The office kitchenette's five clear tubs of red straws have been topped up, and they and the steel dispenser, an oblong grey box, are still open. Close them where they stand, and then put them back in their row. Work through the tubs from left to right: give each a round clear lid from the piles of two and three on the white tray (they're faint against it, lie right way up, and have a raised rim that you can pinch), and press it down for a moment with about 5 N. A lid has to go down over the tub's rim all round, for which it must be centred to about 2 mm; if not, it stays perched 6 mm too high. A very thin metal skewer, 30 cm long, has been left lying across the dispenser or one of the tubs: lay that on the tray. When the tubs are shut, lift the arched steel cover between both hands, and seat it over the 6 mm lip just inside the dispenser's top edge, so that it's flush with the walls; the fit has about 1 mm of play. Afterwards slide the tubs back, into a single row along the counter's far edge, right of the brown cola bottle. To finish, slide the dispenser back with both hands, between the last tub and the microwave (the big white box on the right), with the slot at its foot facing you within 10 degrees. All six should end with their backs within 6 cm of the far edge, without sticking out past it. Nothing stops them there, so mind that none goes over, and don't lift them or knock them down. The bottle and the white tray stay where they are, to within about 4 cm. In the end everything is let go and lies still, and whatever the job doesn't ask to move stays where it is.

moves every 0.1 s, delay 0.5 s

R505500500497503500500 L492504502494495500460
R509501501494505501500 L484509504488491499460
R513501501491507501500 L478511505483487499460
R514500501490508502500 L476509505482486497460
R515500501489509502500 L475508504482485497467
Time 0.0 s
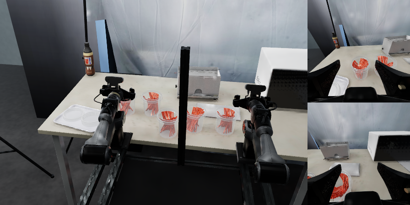C532 R607661523514520597599499486100 L457661547506518598599511492100

R516500501489509501500 L476508502482485496483
R516501501489509502500 L475508501482485495500
R516501501489508502500 L475508500482485494500
R516501501489508502500 L474508499482485494500
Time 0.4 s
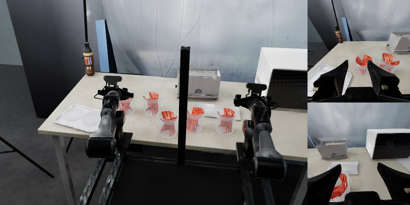C532 R609661523519527595598500481100 L451664549495533594600510502038

R516501500489508503500 L474508498483485494500
R517501500489509503500 L475508497483485493500
R517501500489509503500 L476508497483485492500
R518501500490509503500 L476509496484485491500
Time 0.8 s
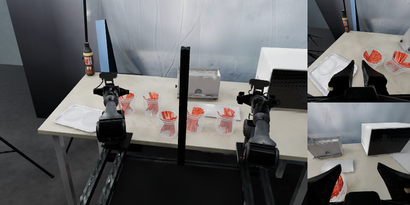C532 R614661523527538589596499471100 L443667549482552583598507517021

R519501500490509503500 L475509495484484490500
R520502500490509504500 L475510494484485490500
R520502500489509504500 L476511493485485489500
R520503499489508505500 L476512492485485489500
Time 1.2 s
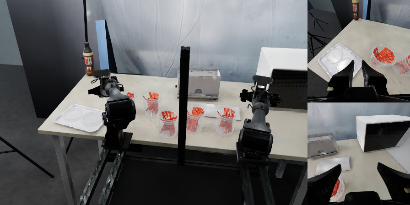C532 R619661523532548581593500464100 L435670548473569567594506532021

R520503499490508505500 L477513491485485488500
R520504499490508505500 L477515491486485488500
R519504499491507506500 L478517490487485487500
R520504498491508506500 L478520489488485487500
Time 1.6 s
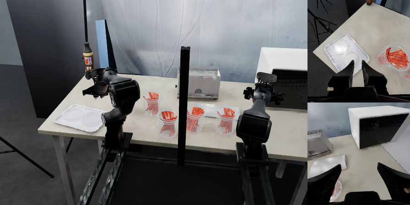C532 R624661523537558573589500455100 L426674545470582548588504548021

R521504498491507506500 L479523488488485486500
R519505498491507506500 L482525488489487487500
R517505498492506506500 L486524489491489488500
R514504498494505505500 L490521491493491491500
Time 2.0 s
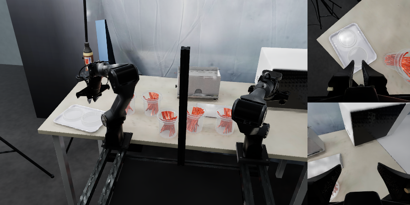C532 R630662523540567563585500447100 L418678542474592529579503561021

R510503498496503503500 L494513495496494494500
R508503498496503503500 L496511497497496495500
R508503499496502503500 L496510498498496496500
R508503499496503503500 L496511498499496497500
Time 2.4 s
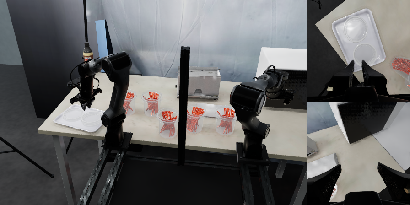C532 R636663522539575554580500440100 L412687538484598513569501573021

R508503498497502503500 L497510499499497497500
R507503498497502502500 L497510500500497498500
R507502498497502502500 L498510499499497497500
R506502499497502502500 L498511499499497497500
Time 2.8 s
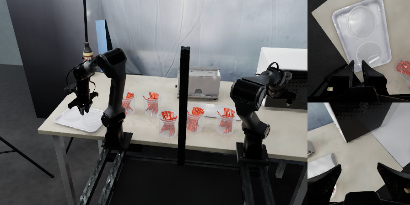C532 R639664521539578549578501438100 L410691535490599507565501576021

R506502499498502502500 L499510499499498497500
R505502499 L499507500
R503502499 L500504501
R503501500 L500503501
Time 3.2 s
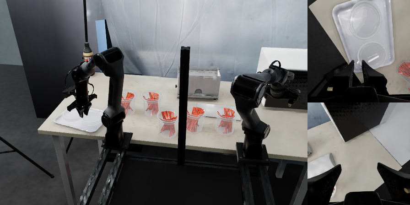C532 R640664521538580547577501436100 L409693534491599506563501578021

R502501500 L500503501
R502501500 L500503501
R502501500 L501502501
L500501501
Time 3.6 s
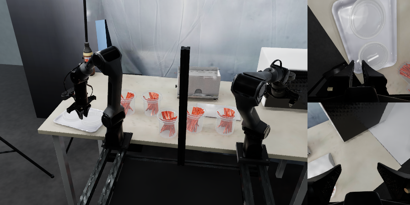C532 R641665521538580546576501435100 L409695534493600505562501579021

hold
hold
hold
hold
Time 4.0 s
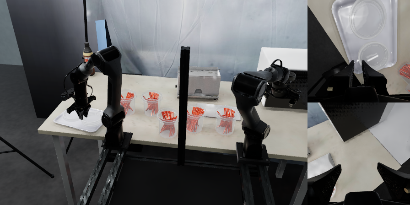C532 R642665521538581545576501435100 L409696534494600505561500579021

L500503501
L500506502
L501507502
L501509501
L502509501
L502508501500501500500
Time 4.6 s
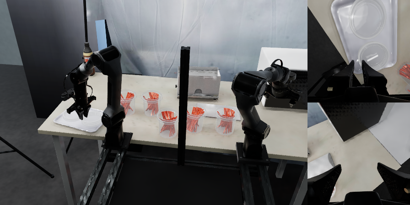C532 R642665521538581545576501435100 L409696534494600505561500579021

L502508501
L502509501
L501508501
L501507501
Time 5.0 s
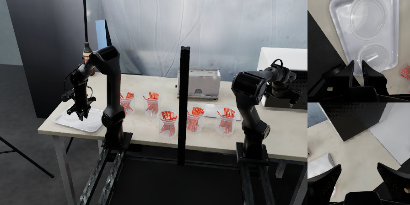C532 R642665521538581545576501435100 L408698535494600505561500579021

L501507501
L502507500
L502507500
L502506500
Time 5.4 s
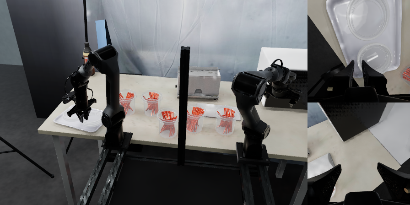C532 R642665521538581545576501435100 L409701535494600506562499579021

L502507499
L500500500500500500500
L500500500
L501500499
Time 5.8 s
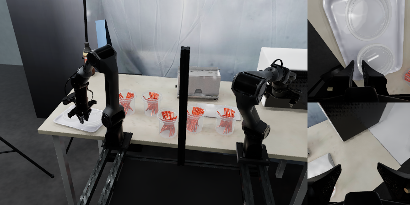C532 R642665521538581545576501435100 L408703535494600506562499579021

L501499499
hold
L501498499500500500480
L501498499500500500480
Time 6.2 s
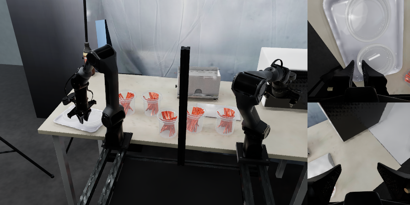C532 R642665521538581545576501435100 L408703536493600507562499579021

L501499499499500500490
L501499499499500500491
L502484501499501500491
L504470503499502500491
L507460509500505500491
L510458514500508500491
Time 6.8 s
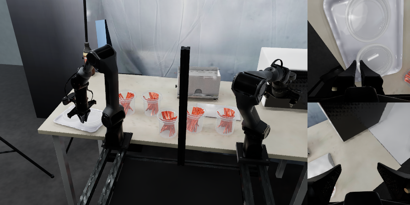C532 R642665521538581545576501435100 L408703536493600507562499579010

L512458517500510500491
L513459518500510500491
L515460519499511500491
L518462521499512500491
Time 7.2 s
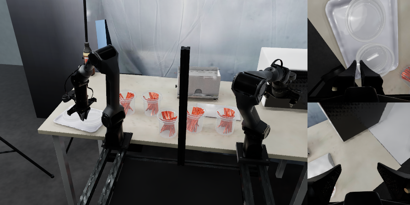C532 R642665521538581545576501435100 L409696537493600507564500577010

L522466523500514500491
L525470525500516500491
L529479526500518500491
L532486527500519500491
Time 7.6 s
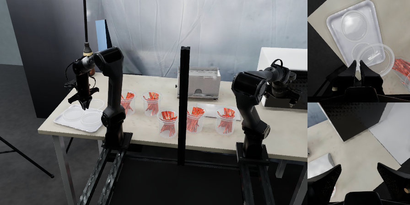C532 R642665521538581545576501435100 L412684543493600507572500569010

L535492527500519500491
L536496526500519499491
L537498524500519499491
L538498522500519499491
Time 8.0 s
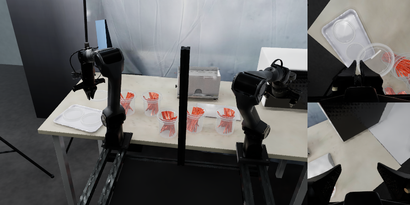C532 R642665521538581545576501435100 L420675551494600507583501556010

L539498520500519500491
L537498518500517500491
L528498513500512500491
L523499511500509499491
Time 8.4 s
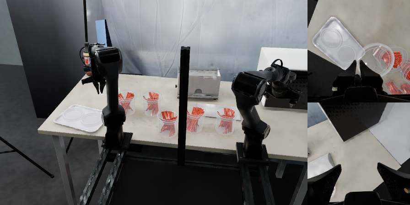C532 R642665521538581545576501435100 L431673560496600509593500536010

L520500509500506498491
L519501508500505498491
L516501507500504498491
L512500506501503499491
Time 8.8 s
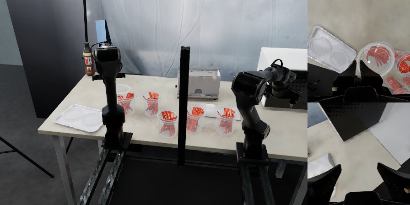C532 R642665521538581545576501435100 L443673565498600509598500518010

L505501505
L500502505
L497504504
L497505503
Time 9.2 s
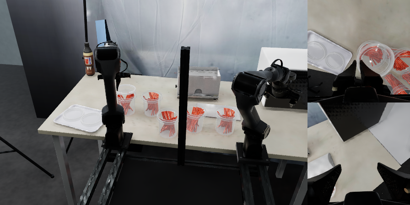C532 R642665521538581545576501435100 L449674567500600508599499511010

L497506502
L497506501
L497505501
L498504501
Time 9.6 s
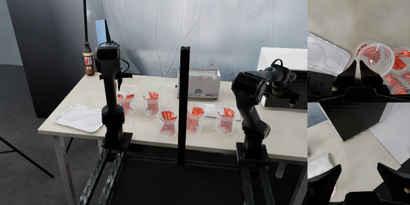C532 R642665521538581545576501435100 L450675568501600509600498510010

L499503501
L500502501
hold
hold
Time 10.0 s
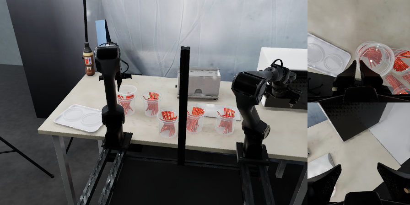C532 R642665521538581545576501435100 L449676568501600509600498510010

L499502501
L498502502
L498504501
L498506501
L499506500
